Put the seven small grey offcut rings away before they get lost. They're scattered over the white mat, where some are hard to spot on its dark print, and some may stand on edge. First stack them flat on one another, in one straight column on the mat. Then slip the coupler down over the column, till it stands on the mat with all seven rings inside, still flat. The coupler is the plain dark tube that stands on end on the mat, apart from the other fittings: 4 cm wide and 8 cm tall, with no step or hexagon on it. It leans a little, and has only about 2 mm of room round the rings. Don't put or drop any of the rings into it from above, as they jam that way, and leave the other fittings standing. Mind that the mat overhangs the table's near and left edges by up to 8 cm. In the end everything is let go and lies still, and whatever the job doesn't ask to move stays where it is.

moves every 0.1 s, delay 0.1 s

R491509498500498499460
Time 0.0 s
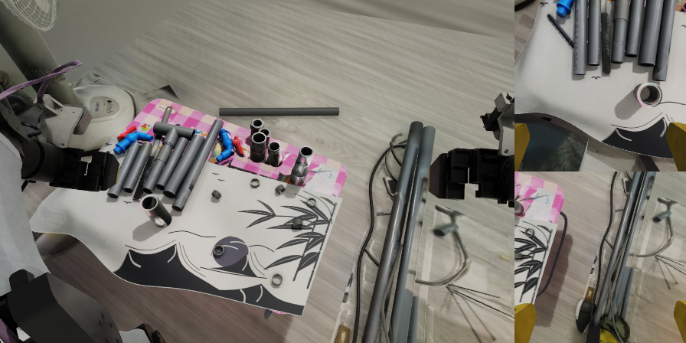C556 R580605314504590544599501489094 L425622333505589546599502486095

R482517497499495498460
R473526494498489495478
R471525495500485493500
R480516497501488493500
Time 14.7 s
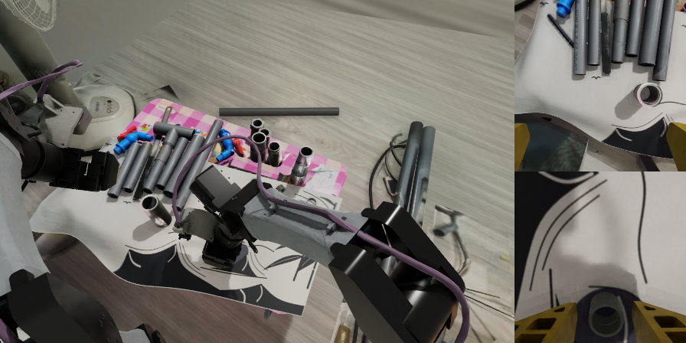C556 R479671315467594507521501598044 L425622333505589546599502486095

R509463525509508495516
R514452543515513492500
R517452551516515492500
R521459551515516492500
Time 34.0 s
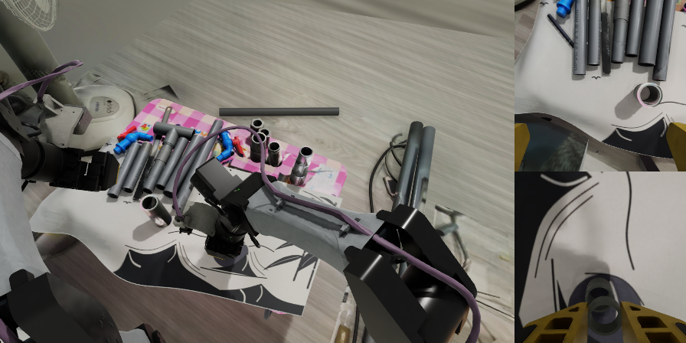C556 R480666316468594508522499598021 L425622333505589546599502486095

R497507498
R497506500
R497506501
R498506501
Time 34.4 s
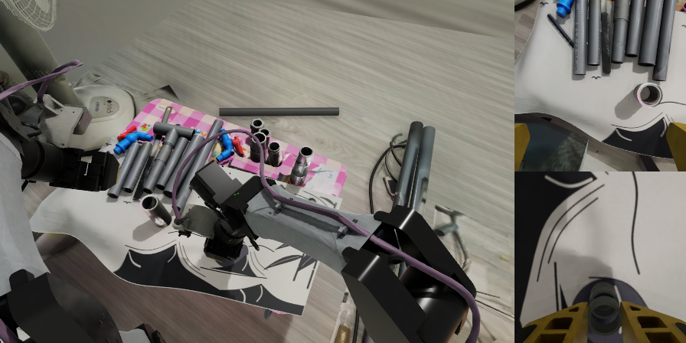C556 R479667315467594508521499598021 L425622333505589546599502486095

R499506500
R500506500
R501506499
R500506499
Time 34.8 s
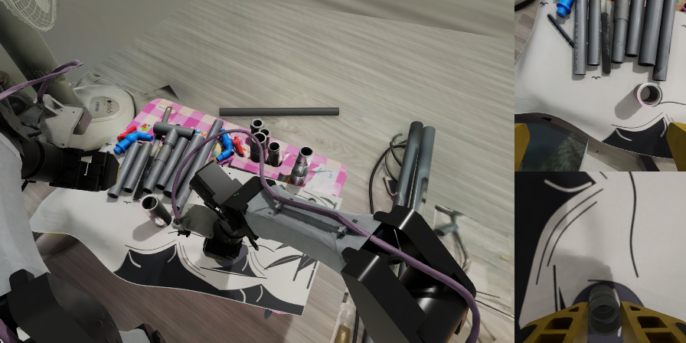C556 R479667315466594509521499598021 L425622333505589546599502486095

R500506499
R500506500
R500506500
R500506500
R500506500
R501506500
R501506500
R501506499
R501506499
R501506499
R501506499
R501506499
R501506499
R501505499
R501505499
R501504499
R501503500
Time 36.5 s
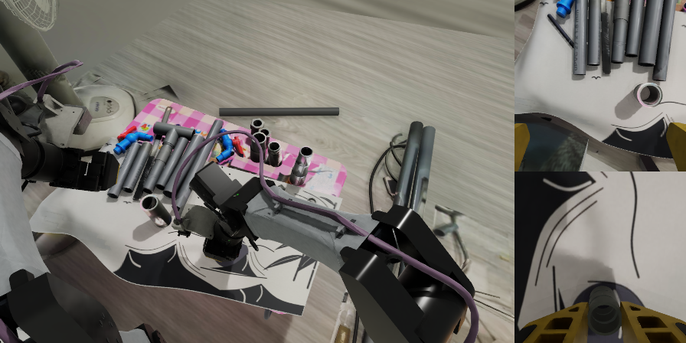C556 R479668315466594508522499598021 L425622333505589546599502486095

R501503500
R501503500
R500503500
R501503500
R501502500
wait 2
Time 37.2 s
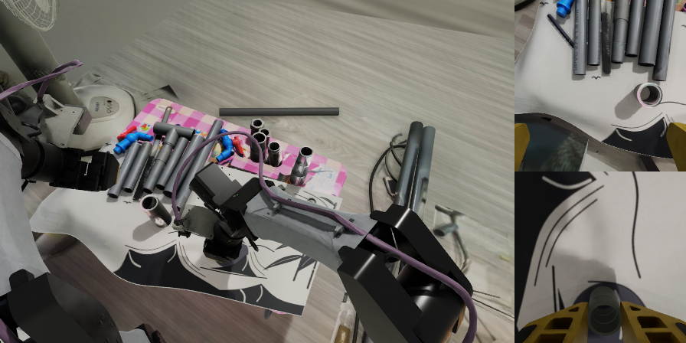C556 R479668315467594508522499598021 L425622333505589546599502486095

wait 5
R500501500499500500518
R500500500499500500518
R500500500499500500513
hold
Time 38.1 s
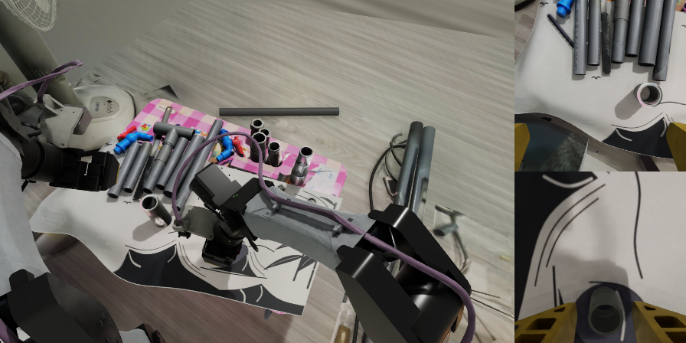C556 R479669315467594507521500598038 L425622333505589546599502486095

R500498501
R500498501
R505485503501500499516
R510473505502501498516
R523469508503502497509
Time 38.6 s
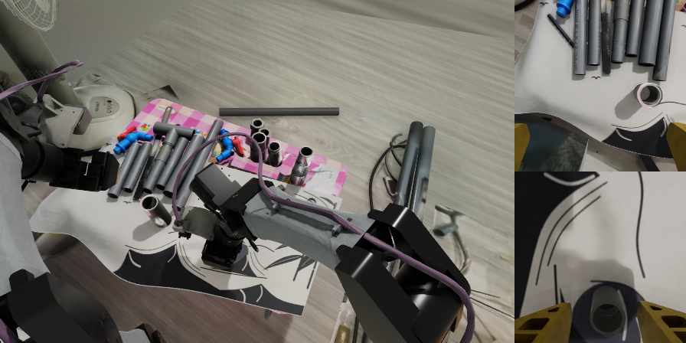C556 R480669314468594506521501598049 L425622333505589546599502486095

R533465513505503498500
R544465517507504497500
R539471514507503497500
R541481508505502496500
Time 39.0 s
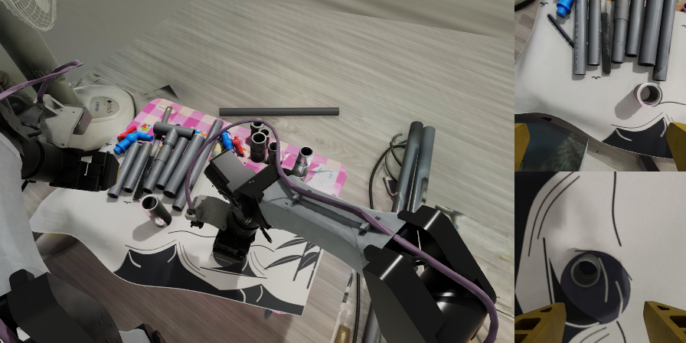C556 R488662318469595508525500597053 L425622333505589546599502486095

R544489505503501496500
R550490505502501497500
R538488506503500498500
R535486508504499499500
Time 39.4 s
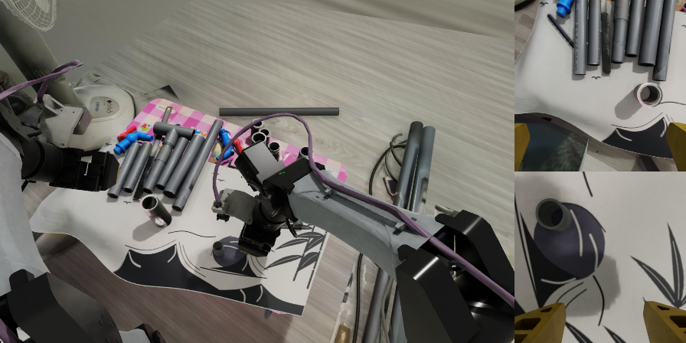C556 R501662320473596510529499596053 L425622333505589546599502486095

R535487509503499500500
R541488510
R533488508
R530488509502499500500
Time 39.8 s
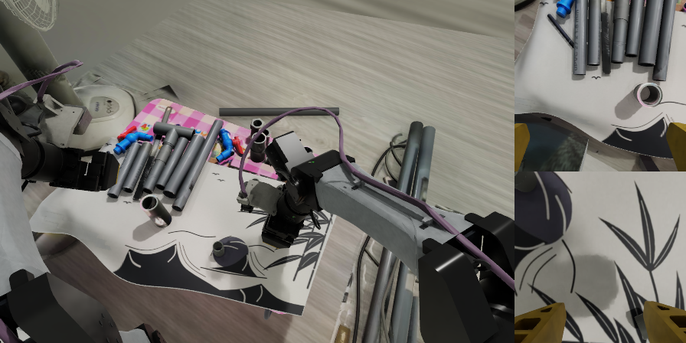C556 R512661325474596511532498595053 L425622333505589546599502486095

R530488511
R536488515502499500500
R541487523
R537487528502499500500
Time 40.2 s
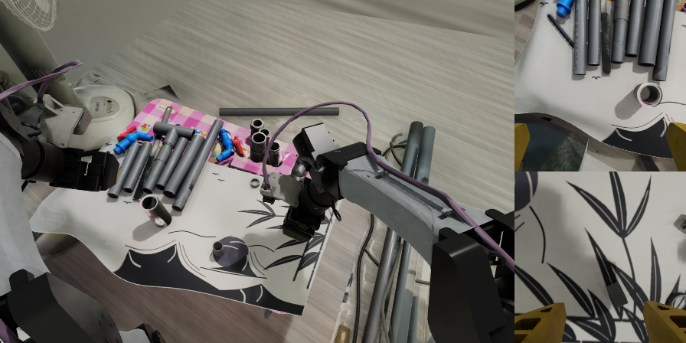C556 R522661329474596511534498594053 L425622333505589546599502486095

R533489530501498500500
R531497529500498500500
R530502525499499499500
R525503520
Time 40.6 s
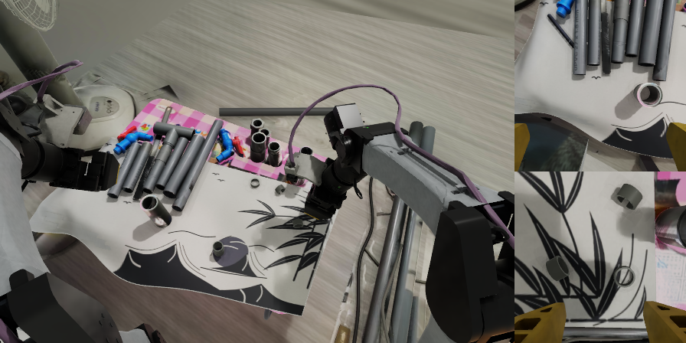C556 R533660340474596514537496593053 L425622333505589546599502486095

R512508515500498501500
R502510511501498503500
R497509508501498503500
R494509506501498503500
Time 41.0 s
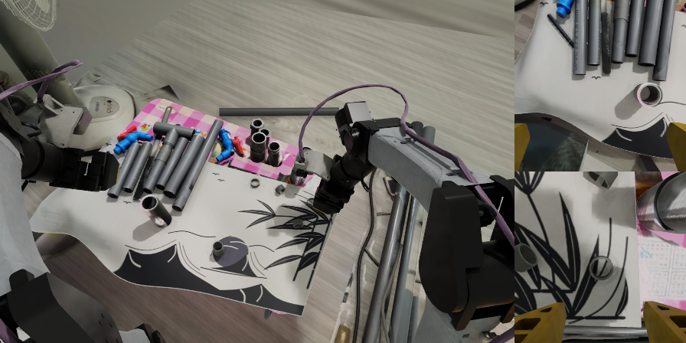C556 R537664344474596512537499593053 L425622333505589546599502486095

R494509504501498503500
R494508502501498503500
R496507500
R496506499
